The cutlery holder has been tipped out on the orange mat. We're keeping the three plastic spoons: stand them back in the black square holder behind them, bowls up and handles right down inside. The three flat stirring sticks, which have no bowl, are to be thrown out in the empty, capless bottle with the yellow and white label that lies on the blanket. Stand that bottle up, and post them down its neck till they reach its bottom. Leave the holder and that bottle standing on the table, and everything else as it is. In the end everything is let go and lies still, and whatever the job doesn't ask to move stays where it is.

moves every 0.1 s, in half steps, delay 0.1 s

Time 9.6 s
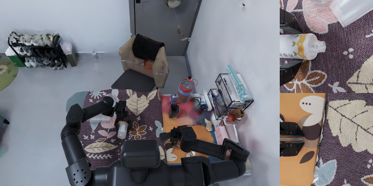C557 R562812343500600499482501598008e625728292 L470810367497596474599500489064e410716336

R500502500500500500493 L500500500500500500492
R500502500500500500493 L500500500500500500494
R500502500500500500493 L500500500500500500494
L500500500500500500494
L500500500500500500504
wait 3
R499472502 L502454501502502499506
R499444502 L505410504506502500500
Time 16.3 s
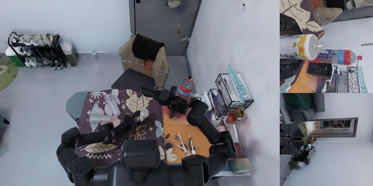C557 R502708393412507547547500588008e613739306 L514795392572526565567500426063e398743316

R507556496
R505536497
R505526497500498500493
R505524497
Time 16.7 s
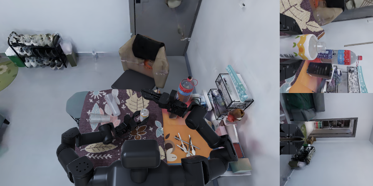C557 R502715392412506546546501589008e614742302 L514795392572526565567500426063e398743316

R506530502
R504524501
R504522501
R504520499500500500493
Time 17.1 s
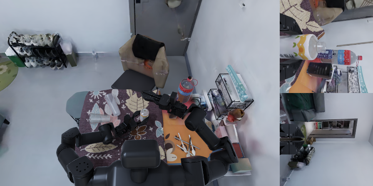C557 R503720392412506546546501589008e614743299 L514795392571526565567500426063e398743316

R504520499
R504520499
R504516501
R502510501e495510494
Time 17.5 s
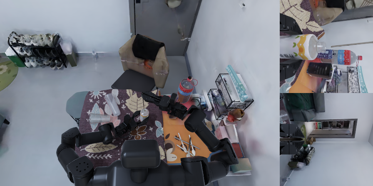C557 R504722392411505546546501589008e614744298 L514795392571526565567500426063e398743316

R502506501e495508496
hold
hold
hold
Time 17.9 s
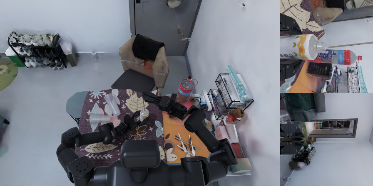C557 R504723392412506546546501589008e614745297 L514795392571526565567500426063e398743316

R502512501499502502493
R503526503
R504538501
R504542499
R505558497
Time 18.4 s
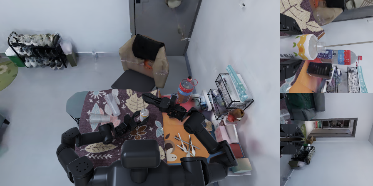C557 R505729392412505547547501588008e613747294 L514795392571526565567500426063e398743316

R506574495
R506568495
R506566495
R507570498
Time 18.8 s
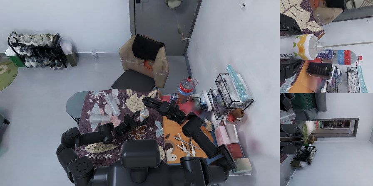C557 R506740392412504547547500588008e612750289 L514795392571526565567500426063e398743316

R506578495
R505556497e485522481
R503546497e484520483
R504540499
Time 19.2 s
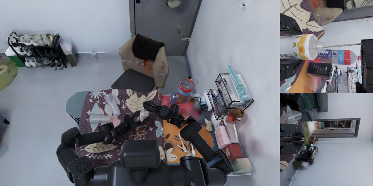C557 R507752391412505547547501588008e610754285 L514795392571526565567500426063e398743316

R504540499
R502534499
R502528499
R502524499
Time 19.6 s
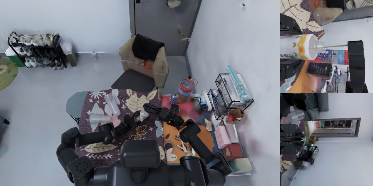C557 R508758391412505547547501588008e609756284 L514795392571526565567500426063e398743316

R502520499
R501518498
R501518498
R501518498
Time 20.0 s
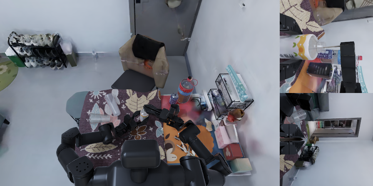C557 R508761391412505547547501588008e608756283 L514795392571526565567500426063e398743316

R501514498
R500508500
hold
hold
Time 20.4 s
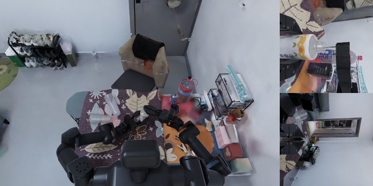C557 R508763390412505547547501588008e607757282 L514795392571526565567500426063e398743316

hold
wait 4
R500500500502500501539
R500500500502500499539
R527500485499496496532
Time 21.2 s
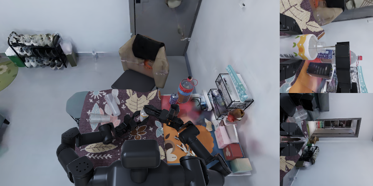C557 R508763390412505547547501588032e609755282 L514795392571526565567500426063e398743316

R553496470497494495514
R569496466496494493500
R542500477498496493500
R531504486496488484500
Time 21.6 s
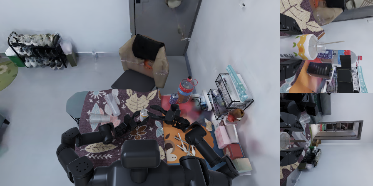C557 R518762385410509543544501590045e616749280 L514795392571526565567500426063e398743316

R529508481492476479500
R536502490493474473500
R533504493494474471500
R529502494496474472500
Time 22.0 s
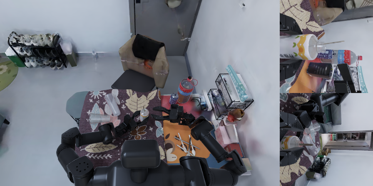C557 R523765381407528524526502597045e621740285 L514795392571526565567500426063e398743316

R528502496496474472500
R529504494498474470500
R530502497500474471500
R530504492500472471500
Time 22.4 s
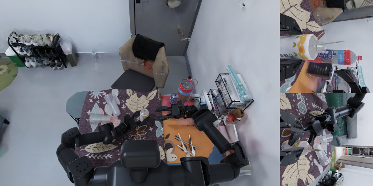C557 R529767378412547504506502600045e622734294 L514795392571526565567500426063e398743316

R529502494502474473500
R528504490504474474500
R529508486506472475500
R531510480506472475500
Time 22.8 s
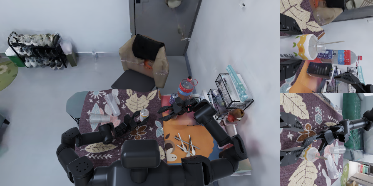C557 R536769374424564488485501599045e621730301 L514795392571526565567500426063e398743316

R534512479507472475500
R537514474510470474500
R540518470510470474500
R541520462509470476500
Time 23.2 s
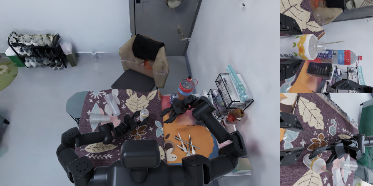C557 R543772368442578477465501593045e621728303 L514795392571526565567500426063e398743316

R541522460511470478500
R547524456513470477500
R550526450513470477500e525458478
R531518466506482487500e517466486
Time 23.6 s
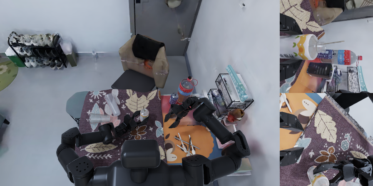C557 R552777359460588474445500584045e624723301 L514795392571526565567500426063e398743316

R532518470507482490500
R540522458512476487500
R535522460508480488500
R535524458508480488500
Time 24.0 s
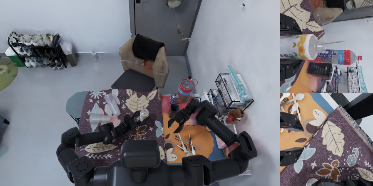C557 R558780353471592475434500575045e627716296 L514795392571526565567500426063e398743316

R542528452510478486500
R540524451508480488500
R540526449507478490500
R543528446512476489500
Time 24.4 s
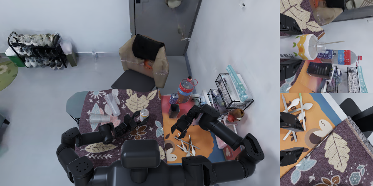C557 R565784345480596478425500566045e630710291 L514795392571526565567500426063e398743316

R543528446510478488500
R544526444509478490500
R546528445511478491500
R546526445509478490500
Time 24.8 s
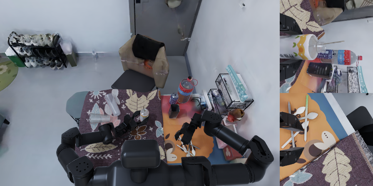C557 R574790335491599486414499551045e632697283 L514795392571526565567500426063e398743316

R542526444509478492500
R542526444511478493500
R541524446509480492500
R526514462504488495500
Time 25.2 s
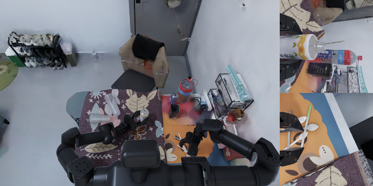C557 R581795327496600493408499539045e632687277 L514795392571526565567500426063e398743316

R517518472503492497500
R515524477505492497500
R516524475503492497500
R512520481501494498500
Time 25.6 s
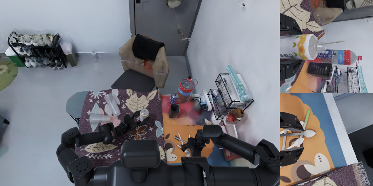C557 R585799322499600498405500532045e631682275 L514795392571526565567500426063e398743316

R509516484501496498500
R508514486501496498500
R508512486500496500500
R508512488502496501500
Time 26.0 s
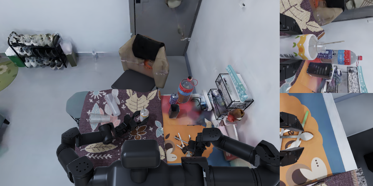C557 R586802320500600499404500529045e631682274 L514795392571526565567500426063e398743316

R510512488501496498500
R508510488
R505506491
R502502494
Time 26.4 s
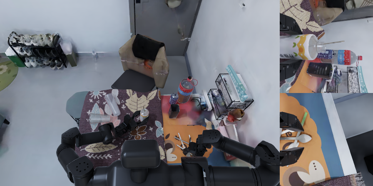C557 R588803318500600500404500528045e631681274 L514795392571526565567500426063e398743316

hold
hold
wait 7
R499506498502498501490
R499510496502498501490
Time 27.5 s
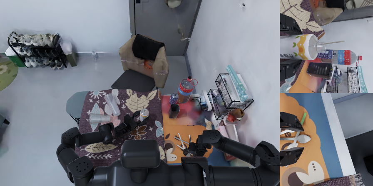C557 R588804318500600500404500527043e631681274 L514795392571526565567500426063e398743316

R501512490500500500492
R500512492
R500514494
R499514496
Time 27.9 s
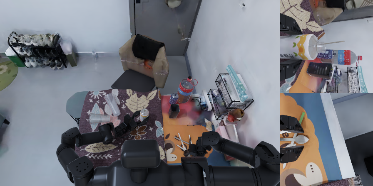C557 R588806317500600500404500527036e631681274 L514795392571526565567500426063e398743316

R499516496
R499510498
R498510499
R499514502
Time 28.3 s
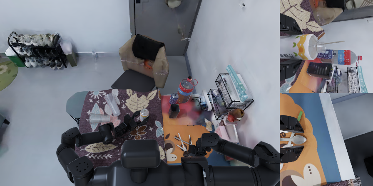C557 R588808316500600500404500527036e631683274 L514795392571526565567500426063e398743316

R500514500
R500514500
R499514502
R498512501
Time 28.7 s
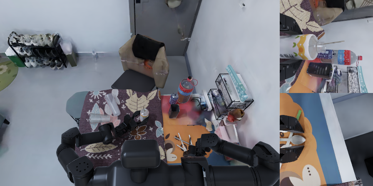C557 R588811316500600500404500527036e632685275 L514795392571526565567500426063e398743316

R500510500
R500508500
R499506502
R499504502
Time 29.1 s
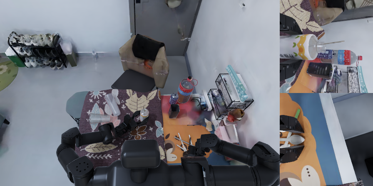C557 R588812316500600500404500527036e632686276 L514795392571526565567500426063e398743316

R502506501
R500506500
R500506500
R500500500
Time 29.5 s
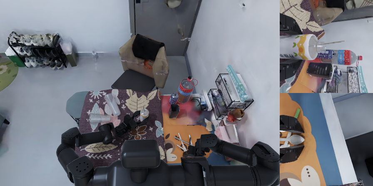C557 R588812316500600500404500527036e632686276 L514795392571526565567500426063e398743316

hold
R500498500
hold
R500500500500500500464
R499500502500500500464
R498500501500500500473
R498500501500500500473
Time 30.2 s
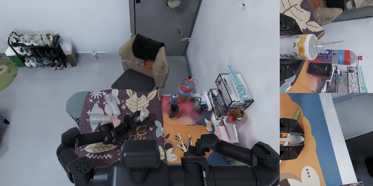C557 R588812316501600500404501527027e632686276 L514795392571526565567500426063e398743316

R498500501500500500473
hold
hold
hold
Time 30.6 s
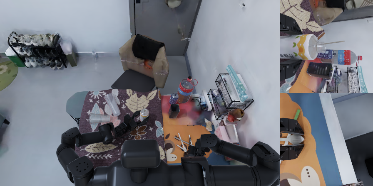C557 R588812316501600500404501527027e632685275 L514795392571526565567500426063e398743316

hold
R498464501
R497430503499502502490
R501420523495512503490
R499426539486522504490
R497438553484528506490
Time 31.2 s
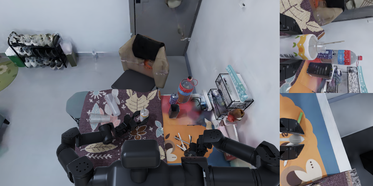C557 R586800316497600494406500533027e630680273 L514795392571526565567500426063e398743316

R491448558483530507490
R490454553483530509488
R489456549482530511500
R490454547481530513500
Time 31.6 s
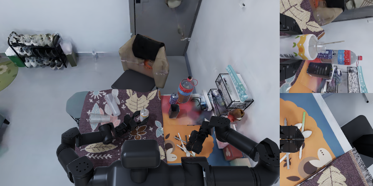C557 R584788327487597479417500556000e631685277 L514795392571526565567500426063e398743316

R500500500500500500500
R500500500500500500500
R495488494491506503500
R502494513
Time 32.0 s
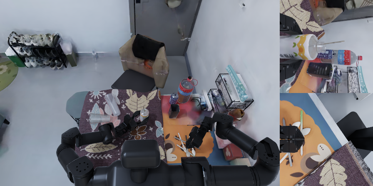C557 R583785329483596477420500560000e632687278 L514795392571526565567500426063e398743316

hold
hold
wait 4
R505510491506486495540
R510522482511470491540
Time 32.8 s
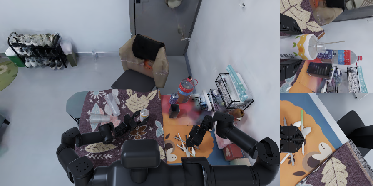C557 R584786329485596478418501557006e632687279 L514795392571526565567500426063e398743316

R507526477513464491539
R509526478514466494520
R509524478514466496509
R511524478514466494500
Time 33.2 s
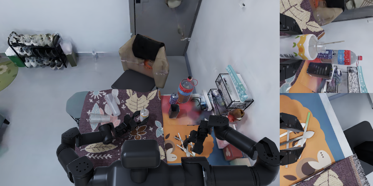C557 R586792325495599485406500534044e632686278 L514795392571526565567500426063e398743316

R511524478516466496500
R509524476516466496500
R508524481511478497500
R502522488504488499500
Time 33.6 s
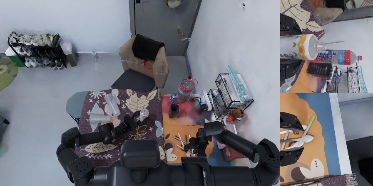C557 R588798321500600496401500513045e631684276 L514795392571526565567500426063e398743316

R504518493502492499500
R500516494502492501500
R498516493502494501500
R498516491502494501500
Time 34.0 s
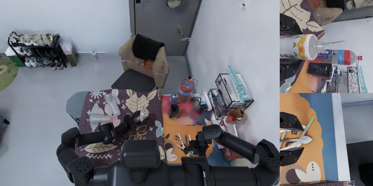C557 R589801321501600498400501508045e632685276 L514795392571526565567500426063e398743316

R498514491502494501500
R500514492502494501500
R497510495
R497504495
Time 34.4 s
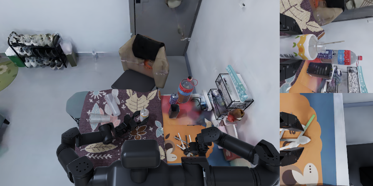C557 R589803320501600500400501505045e632685276 L514795392571526565567500426063e398743316

hold
hold
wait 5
R501504496500500500489
R500508492500500500489
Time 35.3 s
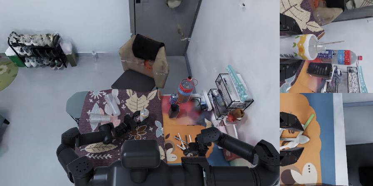C557 R588804319500600500400500504043e632685276 L514795392571526565567500426063e398743316

R500510487498502499492
R500510487
R500510487
R498508491
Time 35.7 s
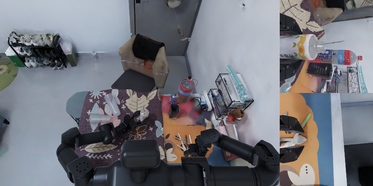C557 R588806317501600499400501505035e632686275 L514795392571526565567500426063e398743316

R500508492
R500510494
R498512491
R498512493
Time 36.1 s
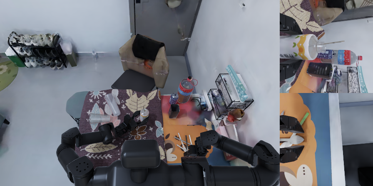C557 R588808316501600499400501505035e632686276 L514795392571526565567500426063e398743316

R497512495
R499514498
R498514499
R498514501499502502500
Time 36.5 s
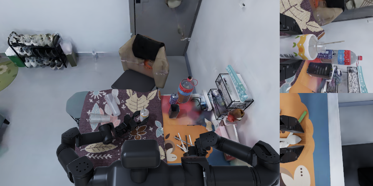C557 R588810315501600499400501505035e632687276 L514795392571526565567500426063e398743316

R496514501499504502500
R498510501
R492506500500506500500
R489502501500510500500
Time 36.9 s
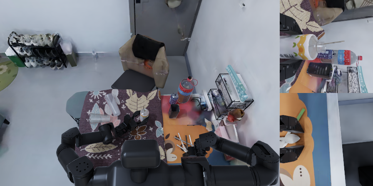C557 R587812316500600499400500508035e632689277 L514795392571526565567500426063e398743316

R484500497500510500500
R485500500500510500500
R484500497500512500500
R486502498500510500500
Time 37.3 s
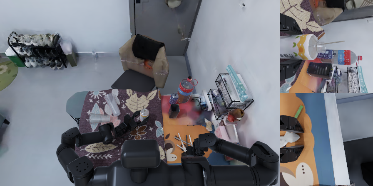C557 R585812316500600500401500517035e632689277 L514795392571526565567500426063e398743316

R484502497498510501500
R484500499498512501500
R485500500500510500500
R492500500
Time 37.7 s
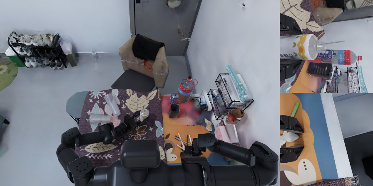C557 R582812316500600499403500524035e632690277 L514795392571526565567500426063e398743316

R496500499
hold
hold
R504500499
R510500501
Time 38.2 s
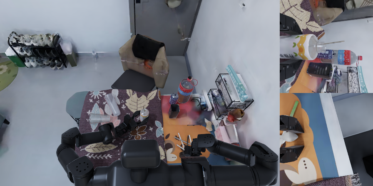C557 R582812315500600499403500524035e632690277 L514795392571526565567500426063e398743316

R514500502
R512500510
R508500515
R507500519
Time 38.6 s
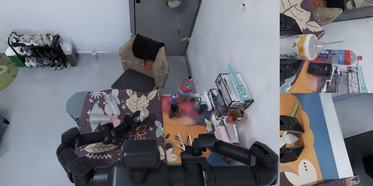C557 R584812316500600498403500524035e632690277 L514795392571526565567500426063e398743316

R504500520
R504498520502502501500
R504498520
R504500514
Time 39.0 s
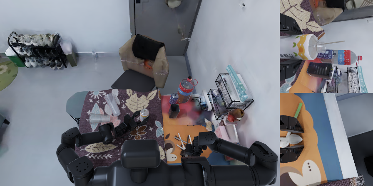C557 R584812318500600499403500525035e632691277 L514795392571526565567500426063e398743316

R502502509
R499502504
R499504504
R501504502
